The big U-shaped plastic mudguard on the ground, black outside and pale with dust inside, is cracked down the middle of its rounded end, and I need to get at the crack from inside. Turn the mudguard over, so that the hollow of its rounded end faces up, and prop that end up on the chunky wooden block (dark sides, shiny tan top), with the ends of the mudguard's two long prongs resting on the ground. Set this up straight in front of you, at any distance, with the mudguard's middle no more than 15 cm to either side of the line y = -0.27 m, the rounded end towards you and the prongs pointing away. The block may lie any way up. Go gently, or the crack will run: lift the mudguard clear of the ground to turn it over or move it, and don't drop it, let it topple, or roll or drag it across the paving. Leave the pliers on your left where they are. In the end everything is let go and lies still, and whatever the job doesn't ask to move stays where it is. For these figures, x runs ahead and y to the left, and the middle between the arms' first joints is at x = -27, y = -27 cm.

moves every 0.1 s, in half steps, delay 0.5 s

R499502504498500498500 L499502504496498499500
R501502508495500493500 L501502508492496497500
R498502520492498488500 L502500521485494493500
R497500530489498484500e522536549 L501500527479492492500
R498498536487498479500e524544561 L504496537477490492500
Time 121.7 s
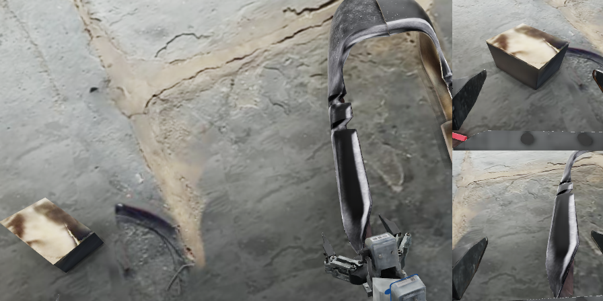C573 R551803310474558577595501531101e600728173 L414808283505560580600500494102e432721144

R491498537487496479500 L505498540475490492500
R492498535491496484500 L505496540477490492500e456538555
R494496532492496486500 L502496537479490492500e391486562
R498500524492498486500 L503500529481494493500
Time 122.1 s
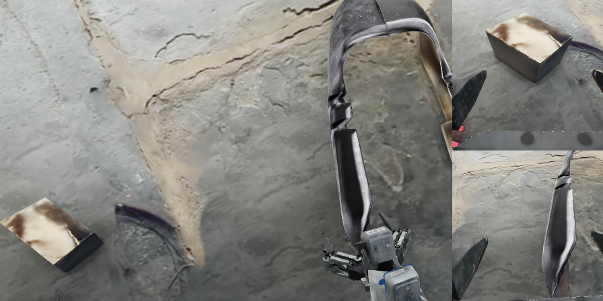C573 R552805312478564573595496531101e600731177 L414810284504568573600496499102e430723147

R498500522493494484500 L502504521481496495500
R494502521492494486500 L503508519479494494500e385448585
R498502524493496484500 L498508522477494494500e396450595
R499504526491496482500e542472654 L495506526476494496500
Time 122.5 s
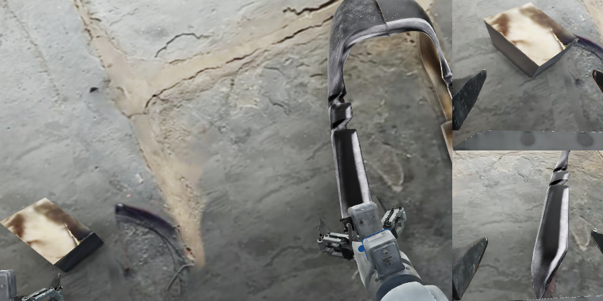C573 R552806319487574566594487533101e608739194 L414811291503581559599488511102e418728159

R499504528489494482500e528470653 L495506528477492494500
R502500535491494480500 L497504530477490494500e441466605
R500502535489496480500 L491506529475490493500e449464607
R500504536487496479500e484464635 L491504529477492494500
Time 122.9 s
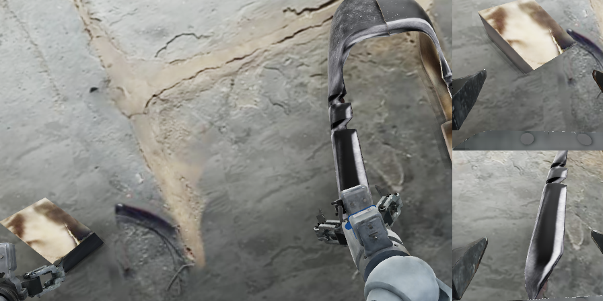C573 R552806323494580560591480536101e626735224 L415811295506589545597485518102e396720175

R503502541490496478500 L489506528478492496500
R506504546490498476500 L491506527480490497500
R500510545490498478500e455460618 L492506525482488497500e489490571
R502516559498502477500 L494508523487482502500
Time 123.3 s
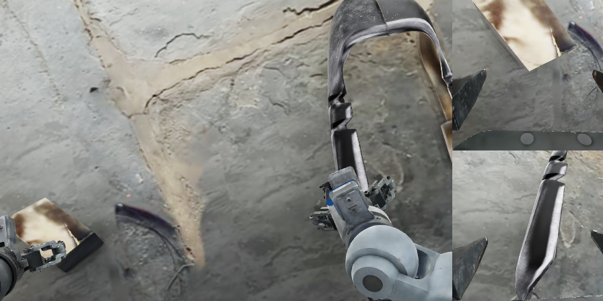C573 R551808327503586551587473540101e629730253 L416813299509595529594482528102e384714195

R505526566504506478500 L498512520491478506500
R502540559507510481500e436516550 L508516512495476507500
R505542562513512484500e437514548 L508516510501474508500e505510519
R505534552512510488500 L508514503501480508500e501502516
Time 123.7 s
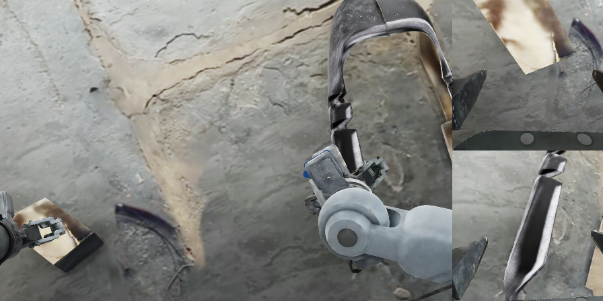C573 R551809334515589543582464545101e622725276 L416814303512598515591483538102e380712210

R507536550515512486500 L508512501501480508500
R504540558517514487500e431514534 L509514506500476510500
R502542547514512488500e434504537 L512514502501478508500
R508534556517510487500 L514516502501480508500
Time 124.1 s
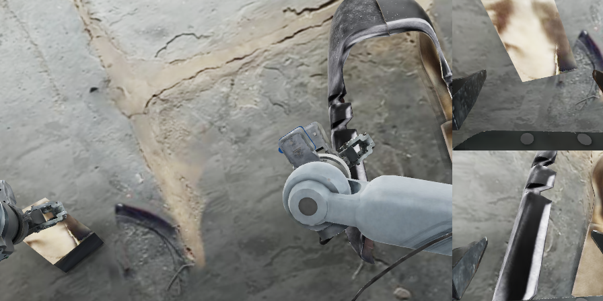C573 R550814345528584546579453539101e612726287 L415816306505599512584489553102e381715216

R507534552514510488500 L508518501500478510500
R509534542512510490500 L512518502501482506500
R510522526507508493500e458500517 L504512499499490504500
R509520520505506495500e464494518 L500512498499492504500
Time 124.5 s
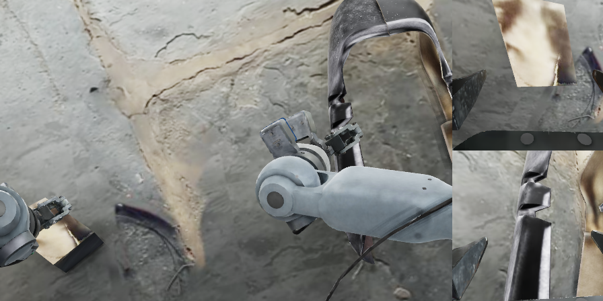C573 R550822356538577552578443527101e599730293 L416819307495599513575495566102e383718219

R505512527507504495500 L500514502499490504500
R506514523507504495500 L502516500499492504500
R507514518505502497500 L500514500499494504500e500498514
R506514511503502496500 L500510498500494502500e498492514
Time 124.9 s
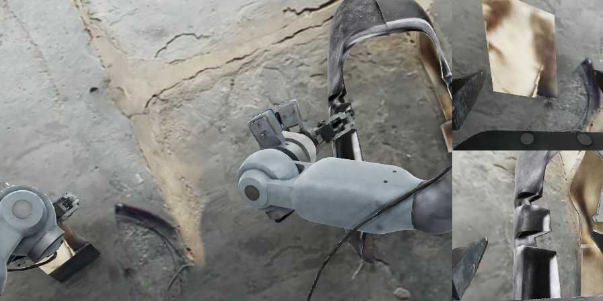C573 R550829365547568555575436515101e587733297 L418822308488598512565498576102e386724222

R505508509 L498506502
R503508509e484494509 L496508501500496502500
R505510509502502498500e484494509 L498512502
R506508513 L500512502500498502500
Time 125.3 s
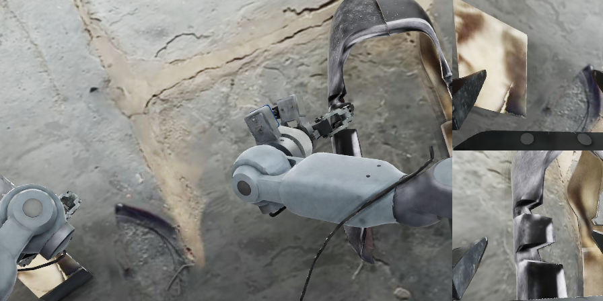C573 R551831369550565557574433511101e581733299 L419825308485598512560500580102e388725223

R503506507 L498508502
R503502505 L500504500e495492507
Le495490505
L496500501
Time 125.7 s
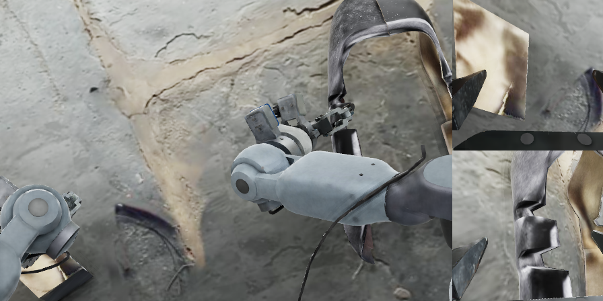C573 R552833371552564557573432510101e579733299 L418826308483598511559501581102e388725225

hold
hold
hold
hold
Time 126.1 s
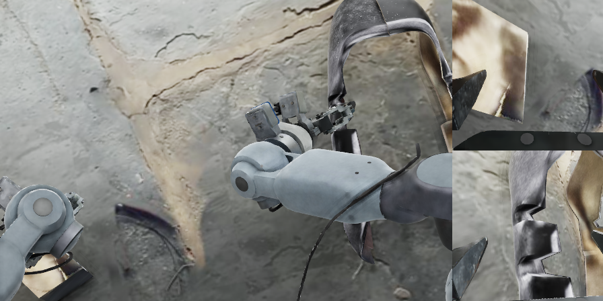C573 R552834372552563557573432509101e577733300 L418827308483598511558501581102e388725226

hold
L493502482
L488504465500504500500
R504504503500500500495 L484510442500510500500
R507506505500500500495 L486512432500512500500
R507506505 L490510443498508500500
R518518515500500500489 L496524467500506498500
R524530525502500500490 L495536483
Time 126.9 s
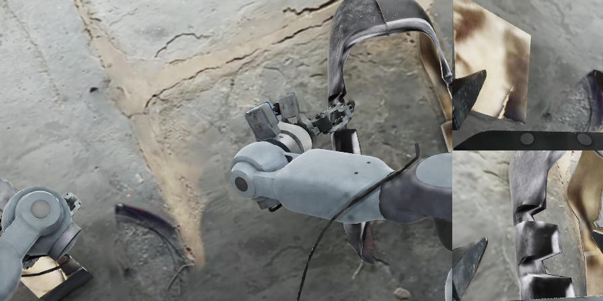C573 R552834372552563558573432509101e577733300 L417827307482598512558501581102e387724225

R527524519502500498493 L491534480498502502500
R520518512 L493530493
R515516509 L500530500
R513514508 L498530500
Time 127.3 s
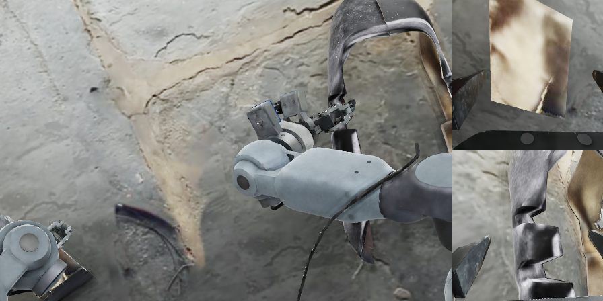C573 R553836374551563558573432509094e576733299 L414830297484598514563499578102e383718217

R511510506 L498524500
R509508506 L500520498
R508508503 L500518498
R508508501 L502516498
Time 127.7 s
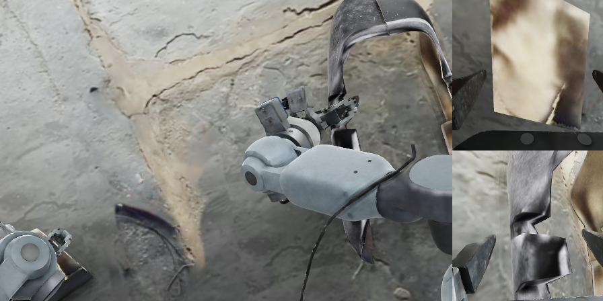C573 R557840378551563559573432509087e575734299 L412836295483598514564500577102e384719217

R504506501 L502516498
R504504501 L502516498
L502512498
L502506498
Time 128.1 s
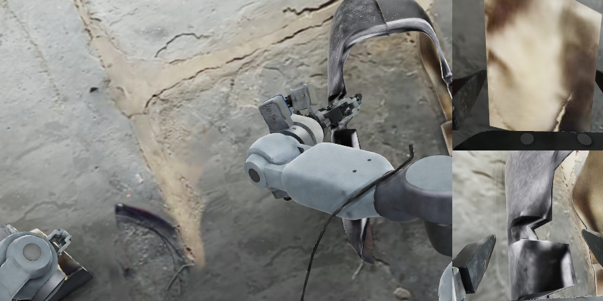C573 R559841380552562559573432509087e574734299 L411840296483598514564500577102e385721217

L504502499
L504502499
L504502499
hold
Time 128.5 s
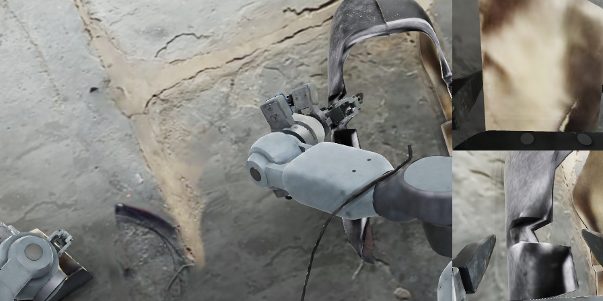C573 R559842380552562559573432508087e573735299 L411842296483598514563500577102e385722218

hold
hold
hold
R500500500500500500460 L500500500500502500460
R500500500500500500460 L500500500500500500460
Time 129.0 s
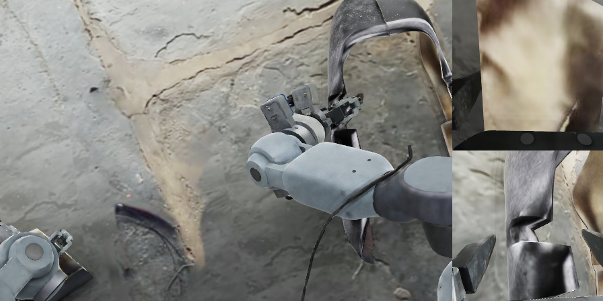C573 R559842380552562559573432509087e573735299 L411843296483598513564500577102e386723218

R500500500500500500460 L498500500500500500460
R502500500500500498460 L500500500500500500460
R502500500500500498460 L500500500500500500460
R502498500500500500460 L498500500500500500460
hold
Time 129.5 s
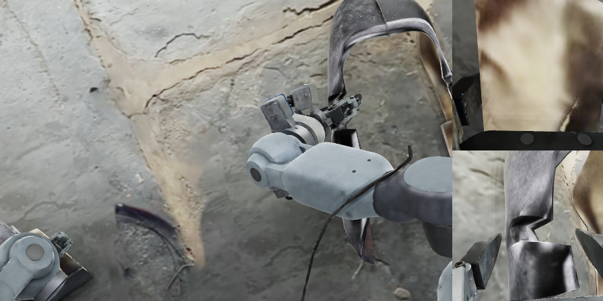C573 R559842380552563559573432509067e573735299 L411843296483598513564500577090e386723218

R502492500 L504490501
R502486500 L508482501
R502470502 L523472506500508500490
R499456506 L536466515502514498490
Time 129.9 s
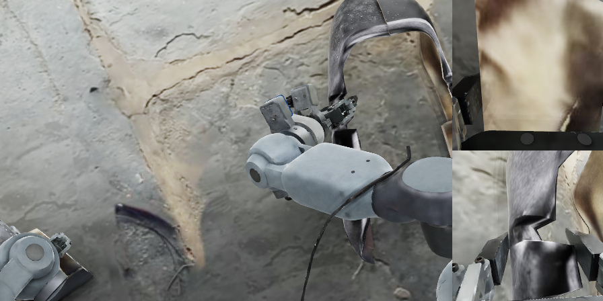C573 R559843380552562559573432509058e573735299 L411843296483598513564500577089e386723218

R499444508 L557468520504522499490
R495440507 L567474522504528501490
R495458507 L552484517502520498490
R493462507 L554488518502522498490
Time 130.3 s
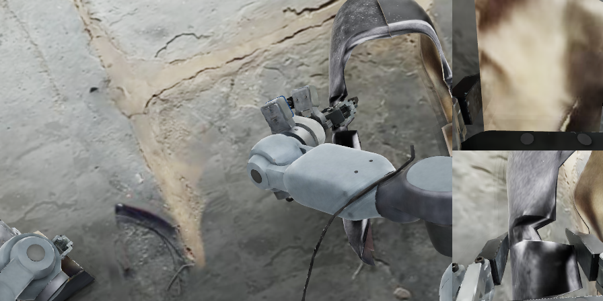C573 R559841379551563558573432509058e575734299 L413842294483598512565502576089e385723218

R498458502 L557492520502528500490
R501460506 L562492519502524498490e516524511
R497468508 L562492519502526498490e519526509
R497474504 L562492519502530500490
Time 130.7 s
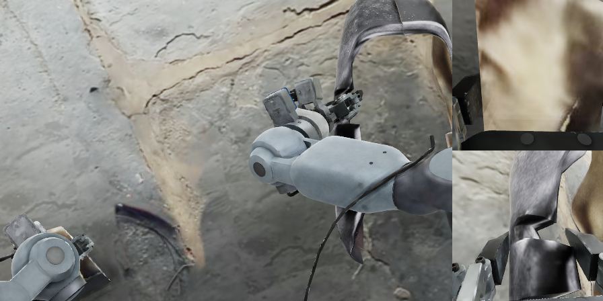C573 R560832379552563558573432509057e581730301 L423838296486598515575501566089e386723220

R499476506 L556492518502524498490
R501484506e497478516 L560492517502524498490
R499490504e493478517 L561492521504530501490
R497488508 L560492519504524499490
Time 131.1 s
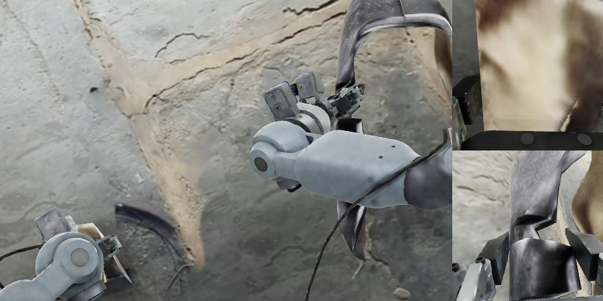C573 R559826379552563558573432509057e584727302 L433838298489598517586501551089e389727222

R495492507 L560490517502524498490
R495494505 L564492519502532500490
R495494505 L559492521504526499490
R497494504e492486511 L558492518502524498490
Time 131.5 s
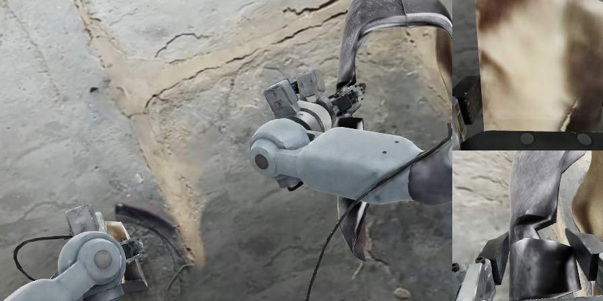C573 R560824379552563558573432509057e585725304 L446838300493598519595501531089e392731226

R500496502e492484513 L558494518502528500490
R499496504 L557492520504524499490
L546498516502518500490e510494545
L536504515502516500490e510490548
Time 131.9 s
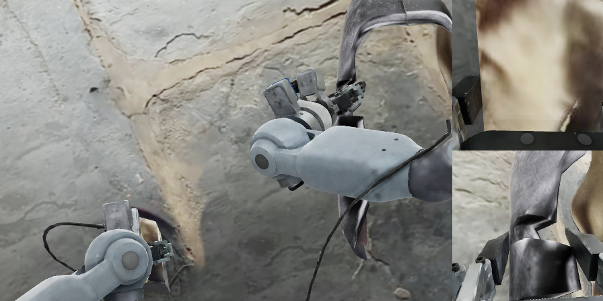C573 R559823379552563558573432509057e585723305 L457838301497598520599500515089e395734231

L535502518504514499490
L525500517504510501490
Re490486510 L522502514502508500490
Re490484512 L520502514e504486537
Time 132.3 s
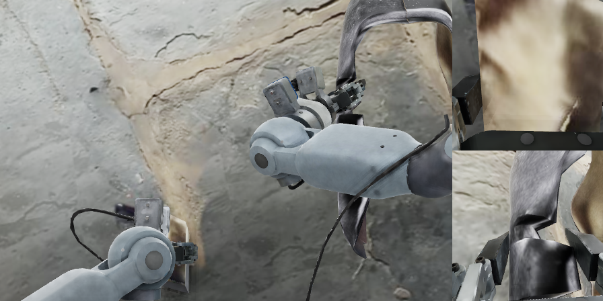C573 R559822380552562559573432509057e584722306 L468839303500598519600500497089e399736237

L514502513502504500490e501480539
L512500514
L514500515502504498490
L512502512
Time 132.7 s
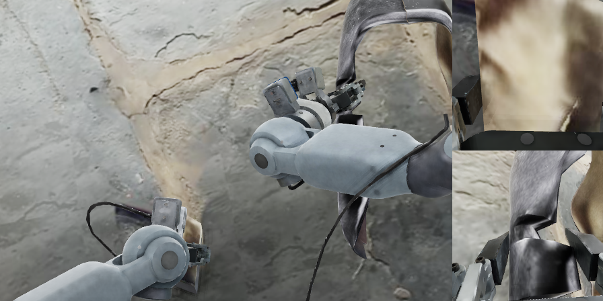C573 R559823379552563558573432509057e584721306 L474840304502598520599500489089e401735243

L506502511e502488525
L506500511e502486525
Re493492507 L504498511
Re493492507 L504498511
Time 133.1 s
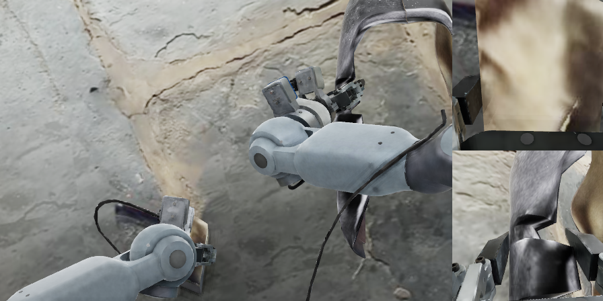C573 R559822380551563559573432509057e583720307 L476842304502598520599500487089e402734247

L504498511
L504498511
L504498511
L504498511
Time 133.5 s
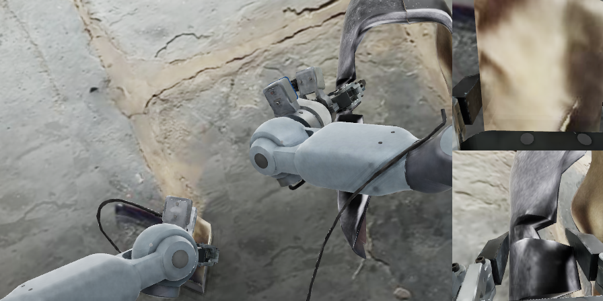C573 R559822380552563558573432509057e583719308 L477843305503598520599500486089e402732250

L504498511
L504498511
L504498511
L504498511
L504498511
L504498511
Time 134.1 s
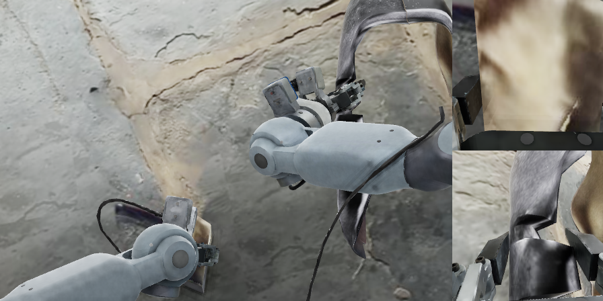C573 R559822380552563559573432509057e582718308 L477843305503598520599500486089e402732250

R498500500 L504498511504498501514
R498502500 L504498511504498501514
R496502497500494498490 L505498507502500498512
R495502493500488498490 L500498502e497486516
R488502486500480500490 L496492501e495482519
R485500483500476500490 L496484499
R480502478500470500490 L499466492
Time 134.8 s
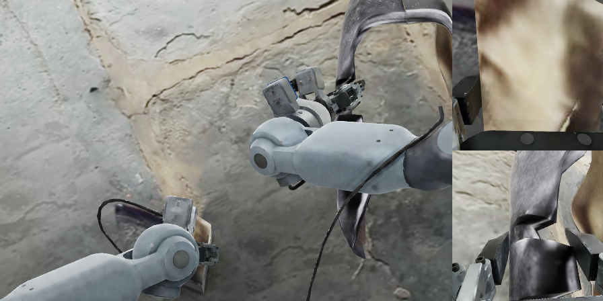C573 R559822380551563559573432509057e583718308 L477843306503598521599500486097e402732251

R474502475500464500490 L500448488
R473504471498462498490 L508432491504504501500
R473502471498462498490 L514426492506508501500
R472502473500462500490 L527438497510516500500
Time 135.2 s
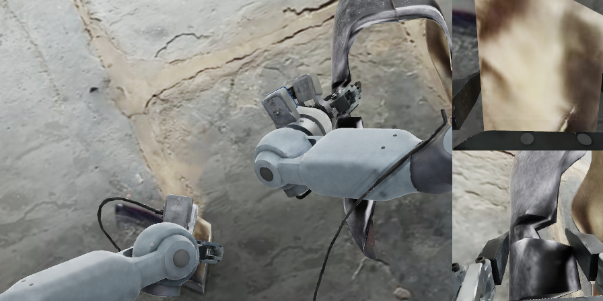C573 R557823378545562564571431516057e585717308 L477842306503598521599500486101e402730252

R474502473500462500490 L532452506516520503500e494476521
R475502471500462498490 L537468509517526505500e505482529
R475502471500462498490 L544478514522532504500
R475502471500462500490 L545482512521532506500
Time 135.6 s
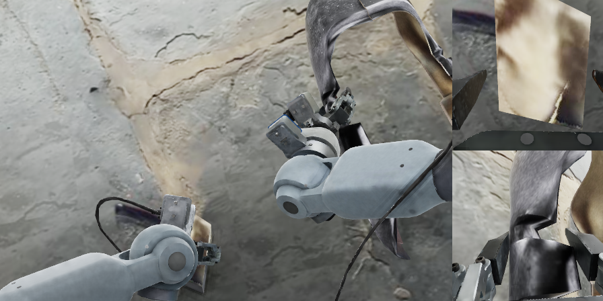C573 R550823374525561575562431536057e592713308 L477830304502597523599502484101e398727252

R476502473500462500490 L544486506519530505500
R476502473500462498490e528482493 L545484512521532506500e514484535
R478500476500462498490e526484492 L541486511521532506500e515480541
R480504474500464500490 L541484511521532506500
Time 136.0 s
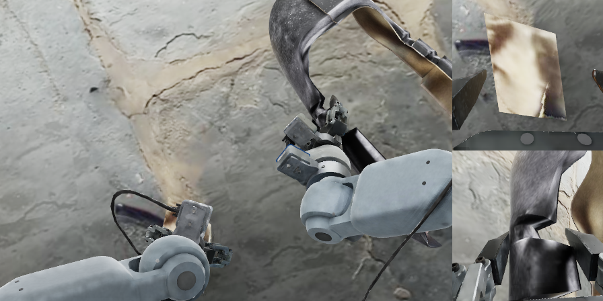C573 R544823369503561579549430552057e597708308 L483822308504593537594509468101e399724256

R478506476502464500490 L535488506521530506500
R476510477502464500490 L526492503521532506500
R479512480502464498490 L518496499519532507500e502474525
R479514480502462498490 L511498498519530507500e500470524
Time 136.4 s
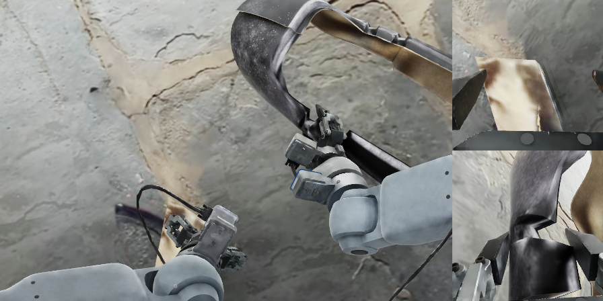C573 R538824364480560577532430563057e601704308 L492818312509586550584520450101e401723260

R475514479502462500490e500498500 L509498497521530506500
R477514482502462500490e500502500 L503504496521530506500
R481516482502464500490 L499506496519530507500
R482518485502466498490 L498504498519530507500
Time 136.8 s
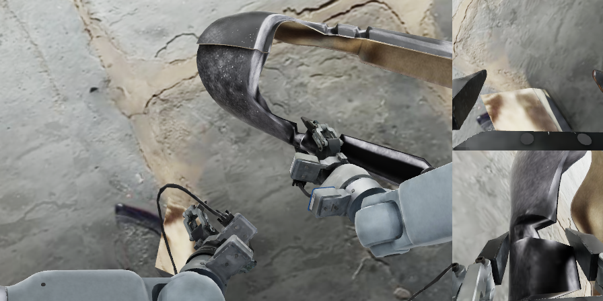C573 R532826358459560569514429569057e602702308 L497815315517577561570534437101e402719265

R476516484502466500490 L498502498521530506500
R480516488502472500490 L496504497521530508500
R485522493502476500490 L496508497519530507500
R489526494500484500490 L498504500519528507500
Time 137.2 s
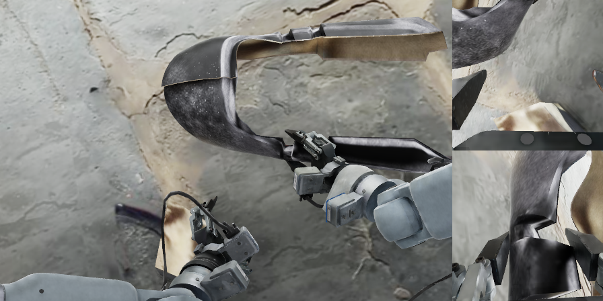C573 R526828354443559557496429570057e601701309 L500814316528568567555546430101e402716268

R494530497500490498490e491528492 L498504500517526507500
R498528500e495528491 L498504498511518504500e496494499
R498522502 L496506497506510503500e495498495
R497518506 L497506495504506503500
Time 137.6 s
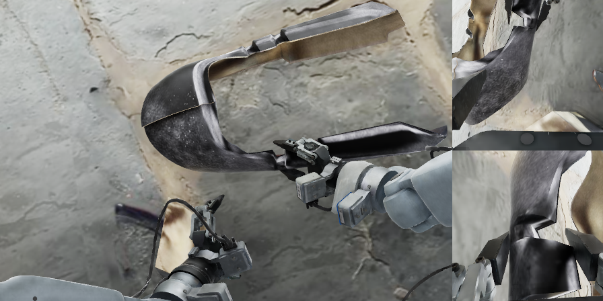C573 R521832349430558541479428566057e597703310 L502813316542557570535562429101e401711270

R495508505 L498504498
R495506505 L497504495
R495508505 L499502496
R496512501 L501502496
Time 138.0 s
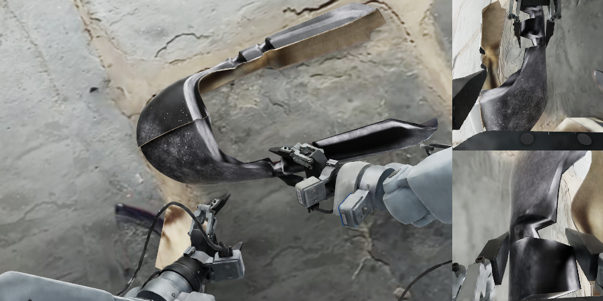C573 R521838348429559537475428565057e595707309 L502813317550552570523570432101e401709271

R495508503
R497506504
R498508502
R498506500
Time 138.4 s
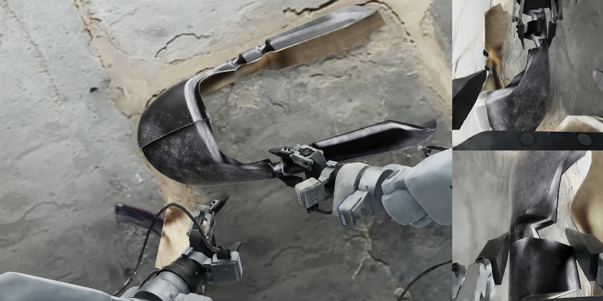C573 R521840348429559538475428565057e594710309 L502813317550551570521571433101e401709271

R496504499
R494502497
R494502497
R494502497
